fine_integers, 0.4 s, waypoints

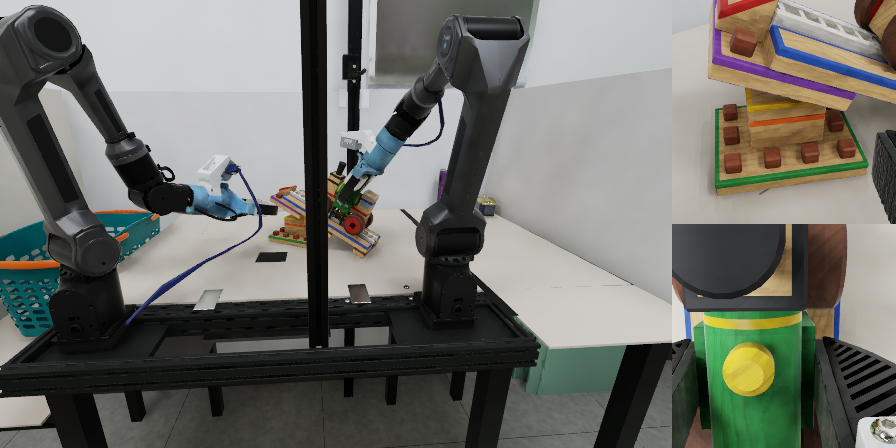R 285 -153 137, 31 51 -81, 86 -51 1, 45. L 273 65 119, 73 -63 -28, -65 -76 0, 94. Camera -494 -54 318, 95 -8 -31, -9 -100 0
28533,-15337,13697,-23680,-13590,-7829,4478,27342,6461,11900,20862,-7712,15670,9418

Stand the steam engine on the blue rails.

26156,-18224,11311,-23761,-13795,-7146,0,27340,6456,11902,20847,-7716,15670,9560
